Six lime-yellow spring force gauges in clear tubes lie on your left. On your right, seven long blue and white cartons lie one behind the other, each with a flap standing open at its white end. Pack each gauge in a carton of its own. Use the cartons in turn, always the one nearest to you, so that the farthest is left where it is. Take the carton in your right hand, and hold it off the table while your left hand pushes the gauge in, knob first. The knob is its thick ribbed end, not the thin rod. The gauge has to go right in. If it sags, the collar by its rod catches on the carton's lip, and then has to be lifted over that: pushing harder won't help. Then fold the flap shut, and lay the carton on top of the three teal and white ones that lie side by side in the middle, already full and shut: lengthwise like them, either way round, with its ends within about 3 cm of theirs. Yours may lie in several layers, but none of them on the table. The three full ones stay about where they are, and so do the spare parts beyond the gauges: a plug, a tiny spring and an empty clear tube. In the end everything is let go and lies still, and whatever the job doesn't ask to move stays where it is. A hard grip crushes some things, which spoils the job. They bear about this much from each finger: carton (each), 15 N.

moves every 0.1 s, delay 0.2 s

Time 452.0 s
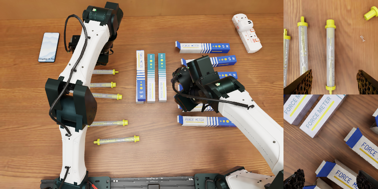C570 R541676306478594525575500566059 L452671346455589508504493600050

R520487486506476506500 L516502499
R523488484506474506500 L517502499
R520489486506478506500 L515502500502501499500
R520488487508475507500 L516502501
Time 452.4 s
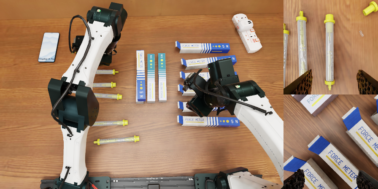C570 R551676302473594519564502577059 L455671347455589510504491600050

R523488485507474507500 L517502499
R519489488508477506500 L515501499501501499500
R519488490510475507500 L517502500
R523488488509474507500 L517503499501501499500
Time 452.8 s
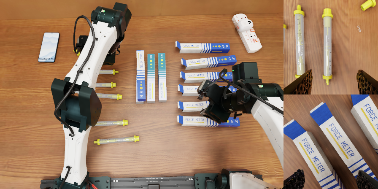C570 R561676297468594513549505587059 L458672347456589511504489599050

R520489493509478506500 L515503499
R522490497511475506500 L516510498
R525490497511473506500 L516516499498501499500
R520491502511479505500 L514516498
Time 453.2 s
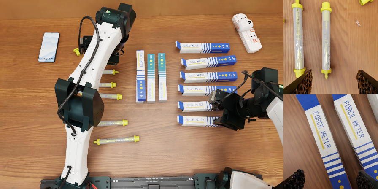C570 R569676290461592505532508594059 L461672347456589512504488599050

R514497506512480504500 L512524498495501500500
R510501506511483504500 L512525499496501499500
R510504505509485504500 L512524499496501499500
R506506506508490504500 L511522499495501499500
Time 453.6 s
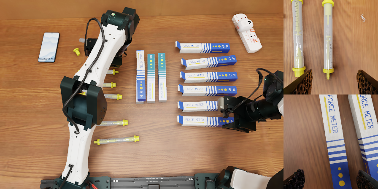C570 R576679288457590499512506599059 L462679347455589508503493600050

R503506507507494503500 L511521499496501499500
R501507506506497503500 L510517499497501498500
R499507503504498503500 L510513497497502498500
R499506502503499503500 L510511498498502498500
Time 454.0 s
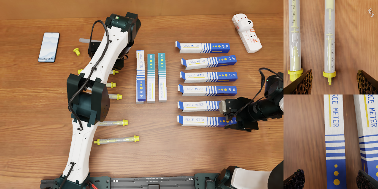C570 R577681289457590500505503600059 L463684348454589505503496600050

R499504503503500503500 L509511498498502498500
R499504503503500503500 L509513497497502499500
R499505503503500503500 L509514497497502499500
R499504502503500503500 L509514497497502499500
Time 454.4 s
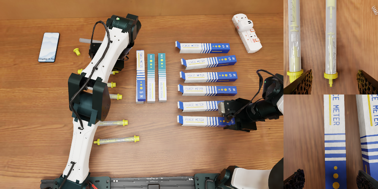C570 R577684289457590500504502600059 L463686347454589504503497600050

R499501502503500503500 L509510498498502498500
R499499503503501503500 L509506498
R499498503504501503500 L509505498
R499498503503501503500 L509505498
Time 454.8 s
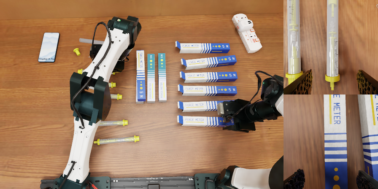C570 R577686289457590499504503600059 L463688347453588502503499600050

R499498503503501503500 L509505498
R499497503503500503500 L508504497
R499497503503500502500 L505504497
R499498502 L502503498
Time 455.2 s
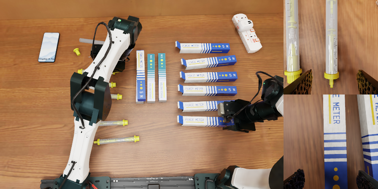C570 R577686289456590501504501600059 L465688347455589503504499600050

L500503498
L499502498
L499502499
hold
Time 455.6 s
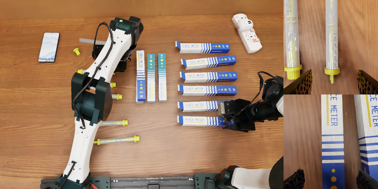C570 R577685290454589502504500600059 L465689347455589503504499600050

hold
hold
R501502500 L500503501
R501505501 L501506500500499500500
R500505500 L500507499
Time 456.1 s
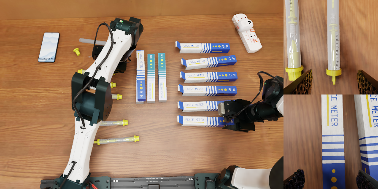C570 R577686290454589502504500600059 L465689347455589502505500600050

R500506500 L500508499
R500508499 L501509499
R500508499499500501500 L501508499
R499509498 L501508499
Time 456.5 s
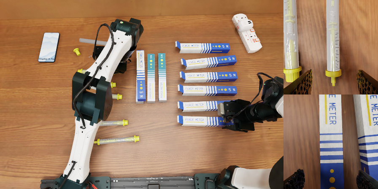C570 R577687290455589504504498600059 L465692347455589502505500600050

R499510499498500502500 L501509499
R499510499497499502500 L501508499
R499511499497499502500 L501509498
R499511499498500502500 L501509499
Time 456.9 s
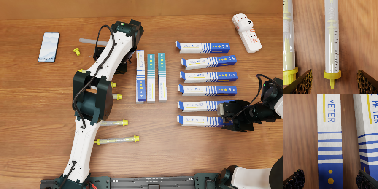C570 R577689290455589504504498600059 L466694347455589502505500600050

R498510499498500502500 L501508498
R498510497497500502500 L501508498
R498511498497500502500 L501509499
R498511498497500502500 L501508499
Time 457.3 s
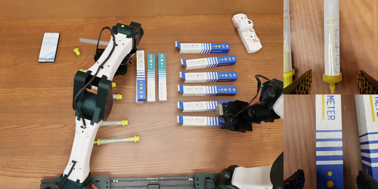C570 R577691291454589504504498600059 L466697347455589502505500600050

R498511498 L501508499
R499511498 L501509498
R499510497 L501508498
R498511497 L501506498
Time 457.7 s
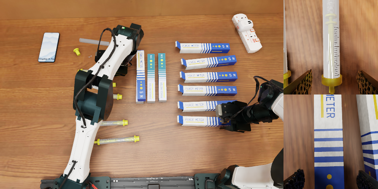C570 R577694291454589504504498600059 L466699347455589502505500600050

R498511498 L501503498
R498510498
R498511497498499501495 L501501499500498500486
R498512497498500501495 L501500499500498500486
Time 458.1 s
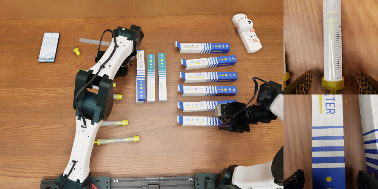C570 R577696291454589504504498600058 L466700347455589502505500600047

R498511497497500501495 L501500501501498500492
R498507497497500502495 L501499501501499500492
R498505497497500501495 L501497502501499499492
R498504498498500501495 L501497502
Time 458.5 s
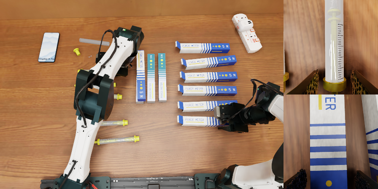C570 R577698291454589504504498600052 L466701347455589501504501600032

R499504498498500501495 L501497502
R499504498498500501495 L500497502
R499503498498500501495 L500498501
R499502499499500501495
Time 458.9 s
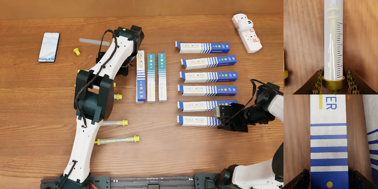C570 R577699290453588503504499600046 L466701347456590502503500600029

R499501500499500500495
R500500500500500500495
R500500500500500500495
hold
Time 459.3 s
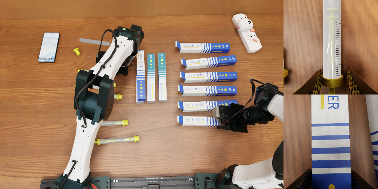C570 R577699290453588502504500600039 L466700347456590502503499600029

hold
hold
hold
R500500500500500500495 L499500500500500501472
R500500500500500500495 L499500500500500501472
